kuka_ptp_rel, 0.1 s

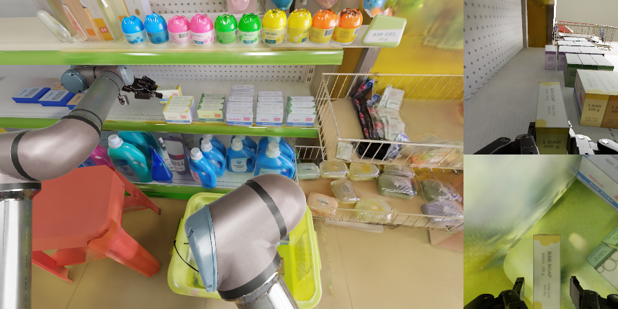R joints 128 -30 114 -174 -81 -183, 285 129 82, -11 11 -99, 66 -73 -16, 56. L joints 102 -32 36 -81 -154 -75, 828 387 586, 10 -90 -43, -99 -11 0, 34. Camera 74 -20 1093, 64 10 -76, 10 -99 -5

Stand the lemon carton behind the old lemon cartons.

R: PTP_REL {A1 0.01, A2 0.37, A3 -0.36, A4 -0.01, A5 0.00, A6 0.01}
R: GRIP(56.8)
L: PTP_REL {A1 -0.32, A2 0.63, A3 -1.24, A4 0.93, A5 0.02, A6 0.35}
L: GRIP(0.0)
